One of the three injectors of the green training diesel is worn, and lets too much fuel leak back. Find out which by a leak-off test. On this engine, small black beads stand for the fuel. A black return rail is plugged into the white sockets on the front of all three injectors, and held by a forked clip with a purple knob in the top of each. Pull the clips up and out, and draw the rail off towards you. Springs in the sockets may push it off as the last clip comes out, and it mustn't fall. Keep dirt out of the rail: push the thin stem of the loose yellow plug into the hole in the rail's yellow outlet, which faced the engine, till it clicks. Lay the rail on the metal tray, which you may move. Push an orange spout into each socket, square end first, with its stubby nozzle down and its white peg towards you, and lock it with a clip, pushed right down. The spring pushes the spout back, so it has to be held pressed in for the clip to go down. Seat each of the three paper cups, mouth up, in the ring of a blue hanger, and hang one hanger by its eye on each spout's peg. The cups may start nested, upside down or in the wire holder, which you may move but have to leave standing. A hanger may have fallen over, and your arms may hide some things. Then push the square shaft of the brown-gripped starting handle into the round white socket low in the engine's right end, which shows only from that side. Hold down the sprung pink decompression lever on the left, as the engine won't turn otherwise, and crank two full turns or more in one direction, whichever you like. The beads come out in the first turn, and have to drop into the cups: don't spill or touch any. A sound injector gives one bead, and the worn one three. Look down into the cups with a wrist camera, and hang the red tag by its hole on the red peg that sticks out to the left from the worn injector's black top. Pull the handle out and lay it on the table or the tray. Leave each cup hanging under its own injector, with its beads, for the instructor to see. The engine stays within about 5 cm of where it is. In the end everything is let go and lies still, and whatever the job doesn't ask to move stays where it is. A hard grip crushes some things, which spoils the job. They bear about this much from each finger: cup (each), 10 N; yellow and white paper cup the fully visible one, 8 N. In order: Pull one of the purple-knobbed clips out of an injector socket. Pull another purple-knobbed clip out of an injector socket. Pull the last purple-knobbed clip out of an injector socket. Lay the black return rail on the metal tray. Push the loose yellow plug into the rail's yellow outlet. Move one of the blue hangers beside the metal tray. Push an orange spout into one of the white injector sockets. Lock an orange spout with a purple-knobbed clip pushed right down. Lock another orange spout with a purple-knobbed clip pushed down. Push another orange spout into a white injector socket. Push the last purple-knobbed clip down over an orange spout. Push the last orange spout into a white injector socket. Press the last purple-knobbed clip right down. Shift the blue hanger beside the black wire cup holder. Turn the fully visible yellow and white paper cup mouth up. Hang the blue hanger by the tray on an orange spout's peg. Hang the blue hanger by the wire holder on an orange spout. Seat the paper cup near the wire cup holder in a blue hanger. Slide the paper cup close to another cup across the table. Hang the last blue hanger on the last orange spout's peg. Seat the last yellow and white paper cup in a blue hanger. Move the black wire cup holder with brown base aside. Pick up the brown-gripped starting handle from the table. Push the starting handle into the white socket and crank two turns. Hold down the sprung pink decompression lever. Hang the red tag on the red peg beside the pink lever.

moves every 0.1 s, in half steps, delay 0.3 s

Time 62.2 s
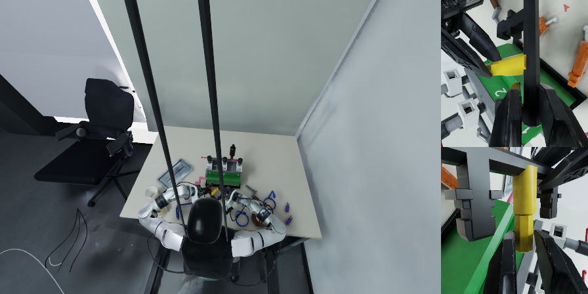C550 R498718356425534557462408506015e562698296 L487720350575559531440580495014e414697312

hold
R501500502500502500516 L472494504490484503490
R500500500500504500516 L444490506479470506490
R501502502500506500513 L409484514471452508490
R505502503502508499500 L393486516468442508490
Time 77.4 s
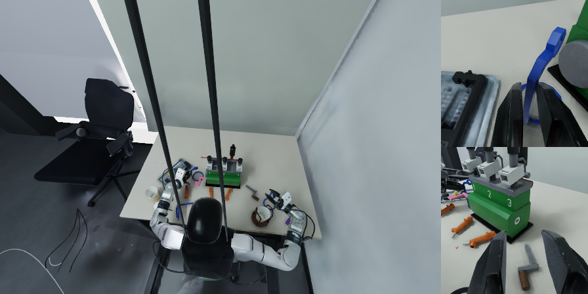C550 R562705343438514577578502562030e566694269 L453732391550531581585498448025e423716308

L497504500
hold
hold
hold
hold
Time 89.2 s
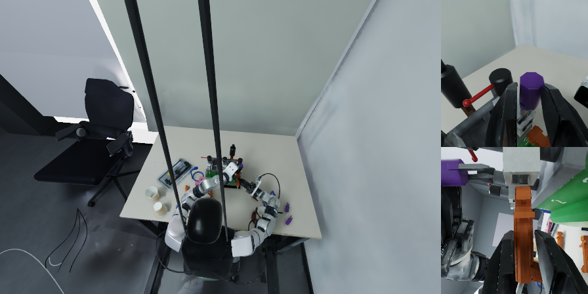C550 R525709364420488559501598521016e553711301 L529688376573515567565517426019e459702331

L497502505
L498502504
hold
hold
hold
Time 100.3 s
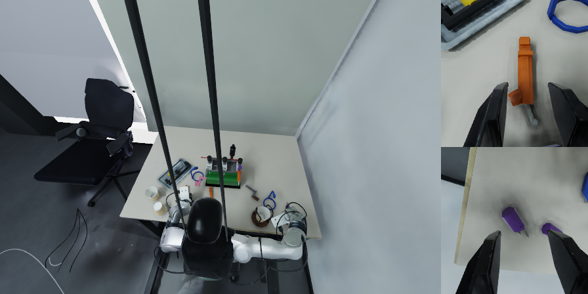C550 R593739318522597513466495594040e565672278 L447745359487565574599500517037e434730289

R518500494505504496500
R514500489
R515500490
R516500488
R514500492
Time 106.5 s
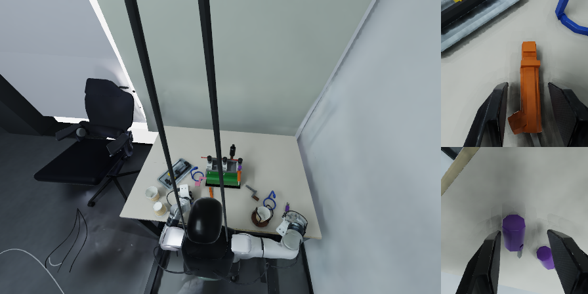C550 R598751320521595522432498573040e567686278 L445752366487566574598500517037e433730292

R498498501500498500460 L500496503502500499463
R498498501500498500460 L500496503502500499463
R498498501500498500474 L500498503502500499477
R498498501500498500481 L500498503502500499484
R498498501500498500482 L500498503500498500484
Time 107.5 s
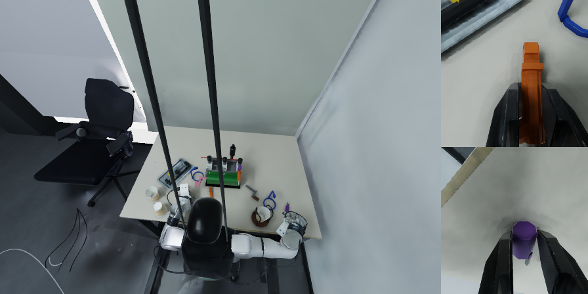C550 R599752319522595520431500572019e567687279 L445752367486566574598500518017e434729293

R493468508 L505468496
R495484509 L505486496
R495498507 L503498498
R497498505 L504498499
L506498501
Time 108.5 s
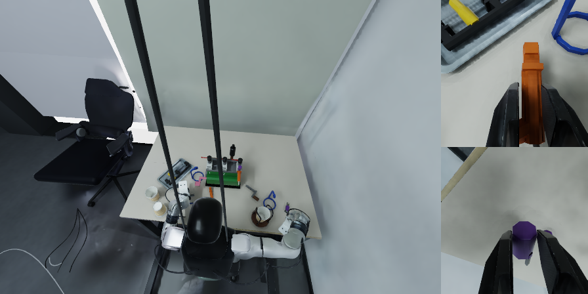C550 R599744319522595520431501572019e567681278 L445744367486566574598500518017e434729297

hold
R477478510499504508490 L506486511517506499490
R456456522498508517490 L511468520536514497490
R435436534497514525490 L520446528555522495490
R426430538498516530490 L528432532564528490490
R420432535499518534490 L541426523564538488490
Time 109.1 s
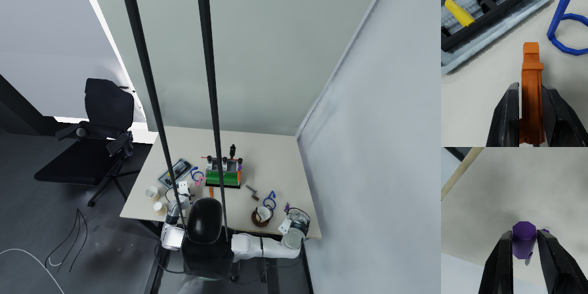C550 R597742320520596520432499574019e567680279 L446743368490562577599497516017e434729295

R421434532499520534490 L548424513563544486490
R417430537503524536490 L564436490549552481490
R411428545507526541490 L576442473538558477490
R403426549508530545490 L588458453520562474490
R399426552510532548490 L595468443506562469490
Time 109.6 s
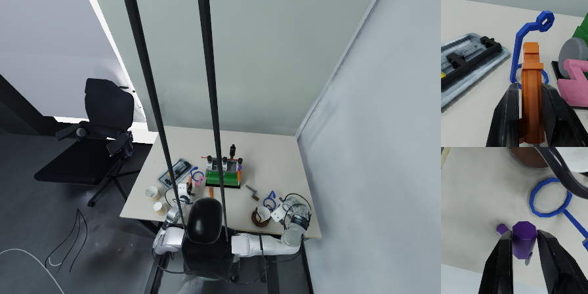C550 R583727329502598519444486582019e566677282 L454730372517525595598485487017e428727287

R397426554513534548490 L601478438491558463490
R395428555517534550490 L604480438483556460490
R397432554517534550490 L604484448474552454490
R395434555518534552490 L602482458469550451490
R395440555518532552490 L595482475461542444490
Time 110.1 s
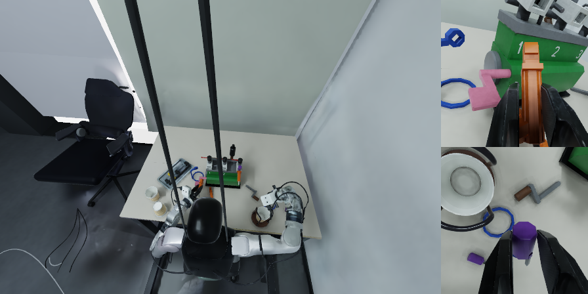C550 R563711339476593528472466590019e566673282 L474722362559507580577467446016e427727284

R399448552517532553490 L588484489454536445490
R400454551515532554490e503522523 L579480509448524441490
R401458553515532554490e503528533 L568476525447516443490
R403470551512532557490 L555474543442506443490
R404478553509532559490 L547470552441500445490
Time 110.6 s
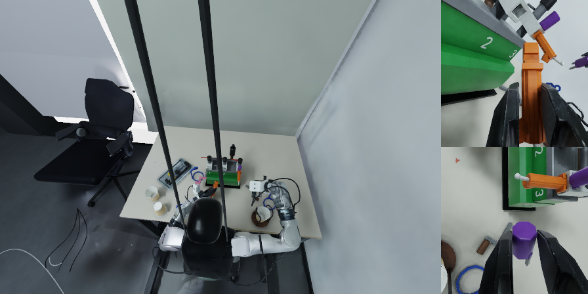C550 R539697353451570552515449584019e565676286 L497716357582493557533426442016e436730292

R408480555507530561490 L530476550451496457490
R411482555506528559490 L518482542462494469490
R418486560503526562490 L509492524479496486490
R420484563502524564490 L505496509489498493490
R439486556501520553490 Le513500497
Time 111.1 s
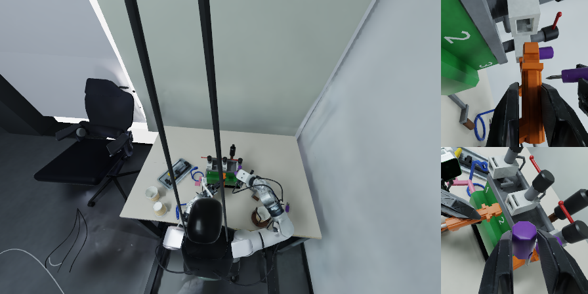C550 R517691366439539569555459572019e563686297 L506710367577485561502403474016e450731299

R459486545501516540490 L506496498e515500496
R481486525503510520490 L505498496
R487486510505502509490 L505502496
R494486499506500501490 L505500496
R493488498 L503500498
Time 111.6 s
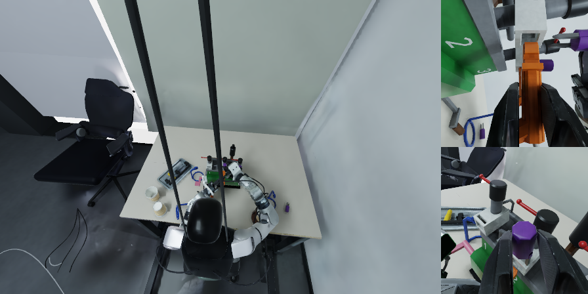C550 R504691377439518577576484563019e556697308 L506710369576486563499402479016e453731300

R492486496506498501490 L503498498
R492486496506498501490
R492486496
R493490498
R497494500
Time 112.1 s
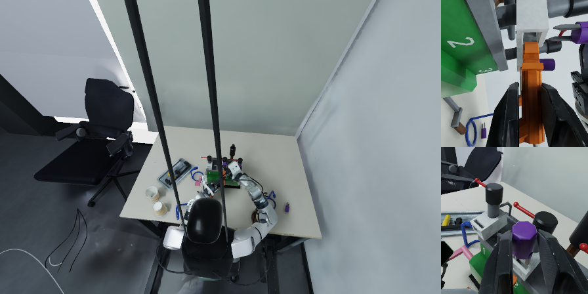C550 R504690377440517578577484562019e555698309 L506710368576486563499402479016e453731300

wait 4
R501504502 L495500504
R504506502501502502490 L492498506500502503490
R507510502 L492498506
R510516503498506501490 L494498505
R506510501 L497502502
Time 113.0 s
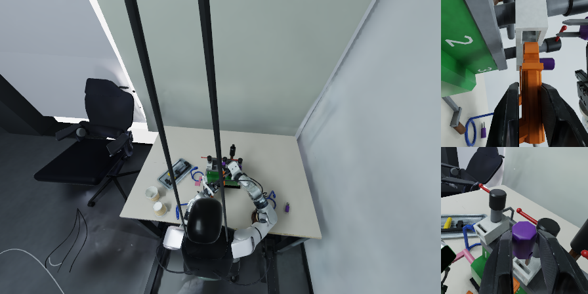C550 R503689377439515578576483563019e555698309 L507709368577486562500402478016e453731300

R503506500 L497500502
R501504502 L497500502
R501506502 L497500502
R501504502
R503504500
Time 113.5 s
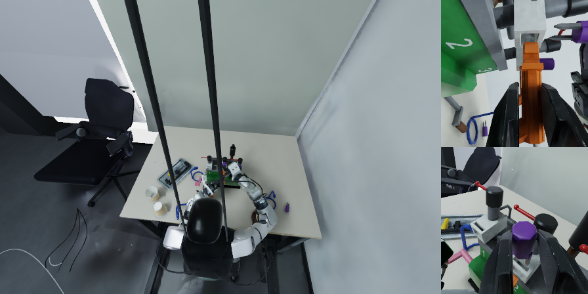C550 R504690377441514579578484561019e555699308 L506709369577487562500402478017e452731301

R503506500
R503504500
hold
hold
hold
R501502502 L498500501
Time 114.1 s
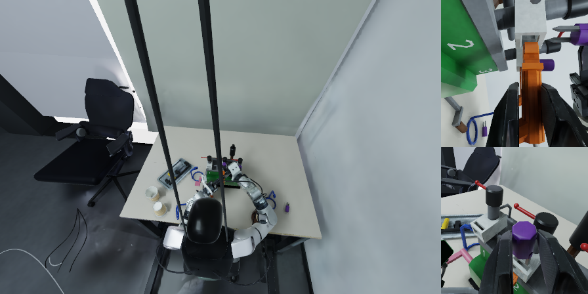C550 R504690377441515579578484561019e555699308 L506709369577487562500402479017e452731301

L496500501502502499490
L498498507
L500496510
L502498512
L502498512
L503498513
L503498513e517496509
L501496514e517496509
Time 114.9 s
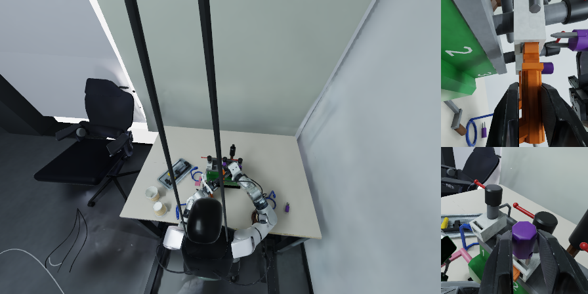C550 R505691377441515579578484561019e555699308 L506709371578486561499402478017e452730303

L502498516
L503498513
L502500509
hold
hold
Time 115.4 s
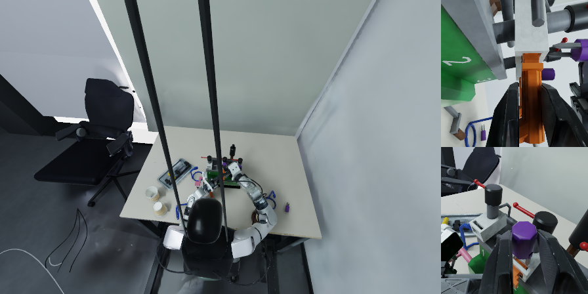C550 R505691377441515579578484561019e555699308 L506708373578486561499402478017e454729305

hold
hold
R500502500497502500490 L501498507
R500504500 L500496513500496500490
R498506501 L501496514
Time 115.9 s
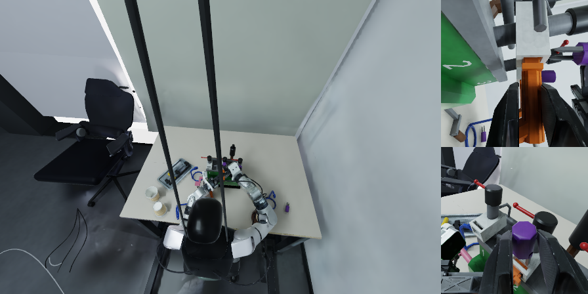C550 R505691377441515579578484561019e555699308 L506708374578486561499402478017e454729306

R497508502 L500498510
R497514502499498498490 L499498506
R498512501 L498498504
R500512503 L498498504
R500514503 L498498504
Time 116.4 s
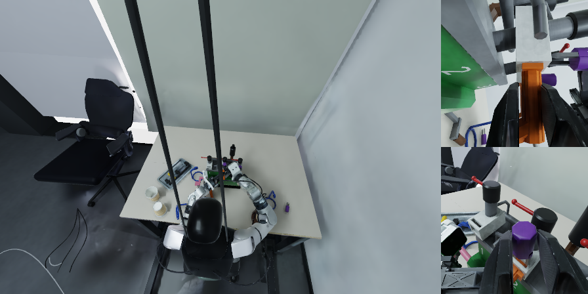C550 R505692378442516580578484560019e555699308 L507708375577486562499402478017e455728307

R500514503 L498498504
R501516504 L498498504
R501518504 L498498504
R501516504 L498498504
R501514504 L498498504
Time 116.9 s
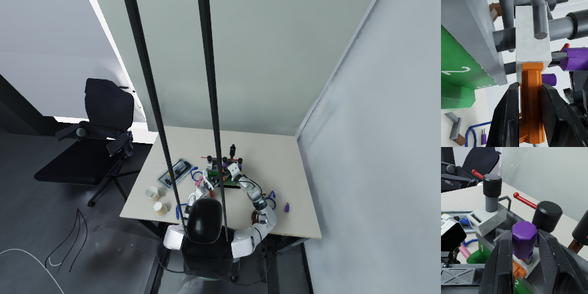C550 R505694378441516579578484561019e555700308 L507708375577486562499402478017e455728307

R501516504 L498498504
R501516504 L498498504
R501510502 L498498504
R501506502 L498498504
R501506502 L498498504
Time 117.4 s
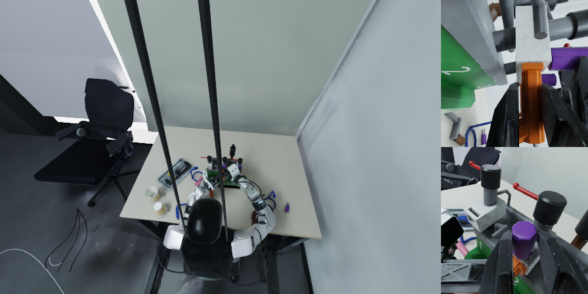C550 R505697379441516579578484561019e555702307 L507708375577486562499402478017e455728307

R501506502 L498498504e510500500
R501506502 L498498504
R501506502 L498498504
R501506502 L498498504
R501506502 L498498504
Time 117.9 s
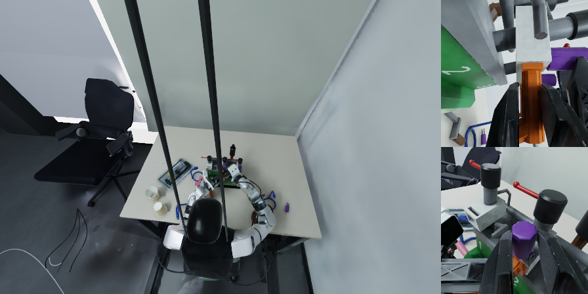C550 R505698379441516579577484561019e554702307 L507708375577486562499402478017e455728307

R501506502 L498498504
R501504502497502500516 L498500501
R500504500496502498516 L499500498
R500502500496500498513 L498500497503496500490
R495492497 L497502492
R495492497 L498502494
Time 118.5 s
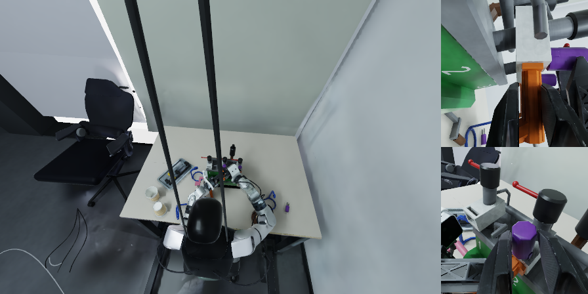C550 R505698379442517579578484561027e554702307 L507708375577486562499402478017e456728306

R498494497 L499500496
R498494497 L499500496
R498494497 L499500496
R499494498 L499500496
R499494498 L499500496
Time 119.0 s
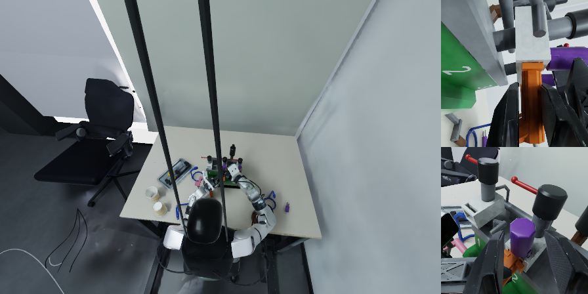C550 R505699379442518579578484561034e554702307 L507708375576486563500403477017e456729306

R499496498 L499500496
L499500496
L499500496
L499500496
L499500496
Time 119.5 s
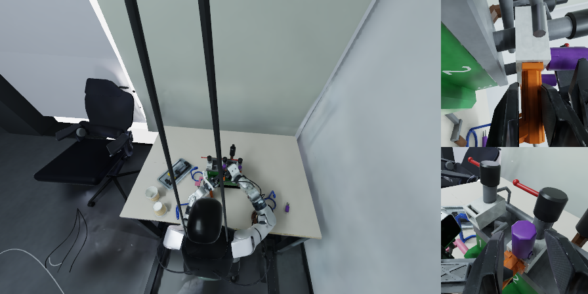C550 R505698379441518579577484561034e555701306 L507708375576486563500403477017e456729306

R515496483 L499500496
R527492466 L499500496
R542490446502500496500 L499500496
R543488438502498493500 L499500496
R554496437513492472500 L498500497500500500514
R560504440524486453500 L499500498500500500514
R569510448533486438500 L500500500500500500512
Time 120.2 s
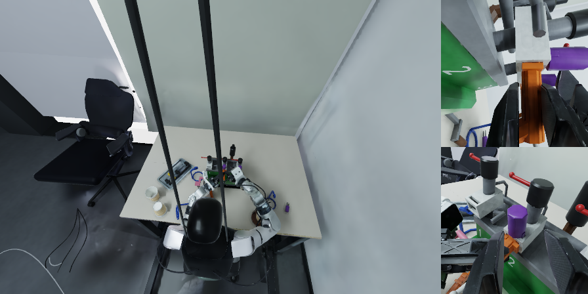C550 R512698371443520580578482560034e560699298 L507708375576486563500403477017e456729306

R570506453536484436500
R574504454533486436500 L484506487
R576502455532486434500 L468510472
R586502457529490431500 L450492463506502508500
R593504460530492428500 L443470466514500517500
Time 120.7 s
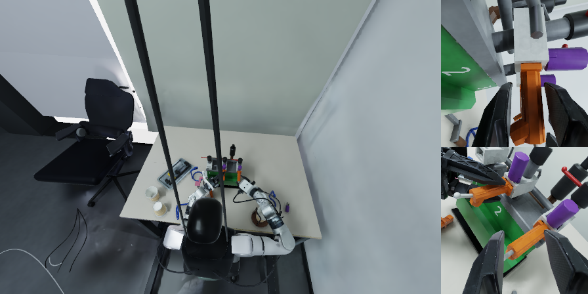C550 R527702360446530578560449561034e566693281 L506708375576485564500403477029e455729305

R604512461524496427500 L443450479523494538500
R611520460518498427500 L447440491526486556500
R619534460509500431500 L454448500525478567500
R623540459502502435500 L460462504522474569500e479472547
R626550459494506441507 L463484509516470572508e488470546
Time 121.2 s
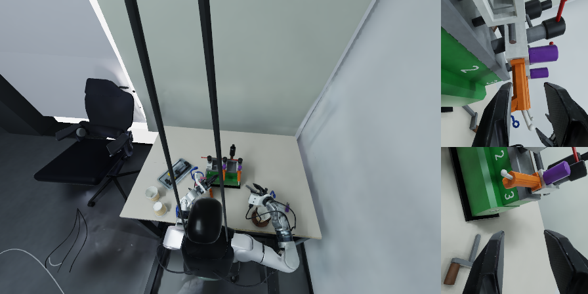C550 R546705350458540582522417552034e565692267 L495705370576493565517406470029e448730303

R629558457487508444507 L464496513511468575508
R629566459480506452500 L466516519505464577505
R626572459474506454500 L474528518501466578500
R617580461466504458500 L478550520497464577500
R612590457459502461500 L477566523494464579500
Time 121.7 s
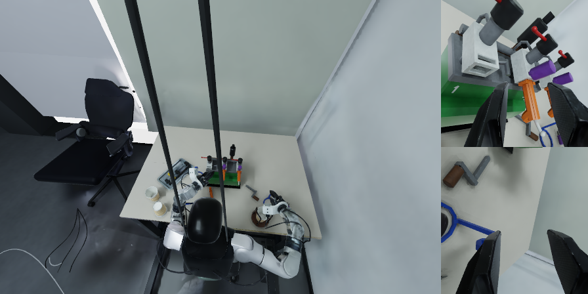C550 R571713342482553583483415550040e564693264 L487697372558519579568435465036e443723314

R599590460452498462500 L482596519492462570500
R588600450443498463500 L489614512493464562500
R567600449436494464500 L493624498501466543500
R555598447432490462500 L495620491508468532500
R533590448423484461500 L501614482515470519500
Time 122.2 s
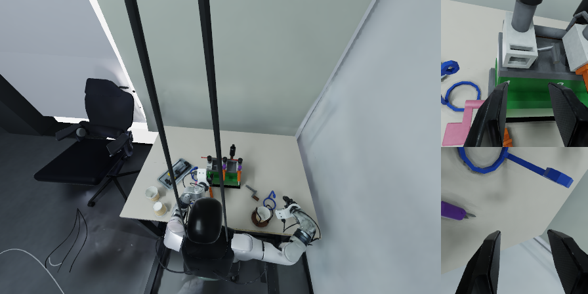C550 R593725340500571571458436564040e567689275 L484710374521543588597482485037e445719318

R518584452419478459500 L507606477521472511500
R503568459430480469500 L504582479521478507500
R502552458442484475500 L505556483521484504500e523520451
R506530462463494486500 L501526494512490503500e516512472
R508518471478498492500 L499508498507494502500
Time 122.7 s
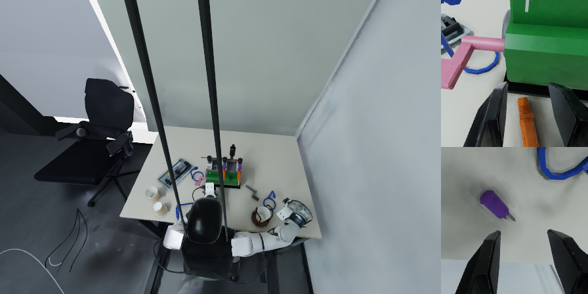C550 R598739339515591539436479574040e566688290 L484738369494542590600500507037e448729306

R508512478489500496500 L495498504505498503500
R507510479490502497500 L497498502
R506510482493502498500
R505510483493502498500 L496500501
R504508486494500499500
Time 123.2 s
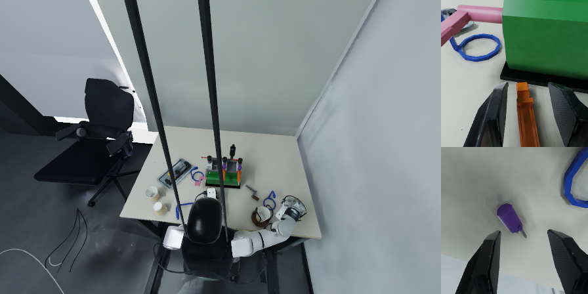C550 R598742336521595524430497572040e565689294 L484743368489536593599500512037e450731300

R502502496
R502500496
R503502495
R502500496
hold
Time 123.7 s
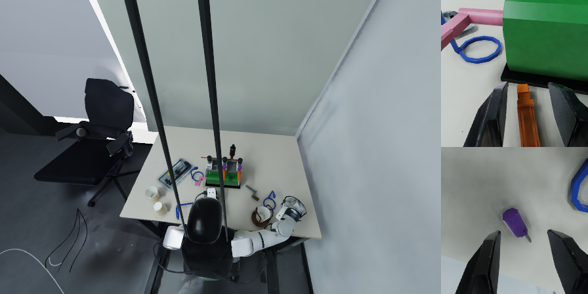C550 R599744335521596521430500572040e565689294 L484742368489535593599501512037e450731300

hold
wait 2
R504504502505488496500 L500510497490502497500
R508510504509476493500 L499518496480502498500
R515514506513466487500 L501524492475504494500
R514514512516464488500 L502524493476506496500
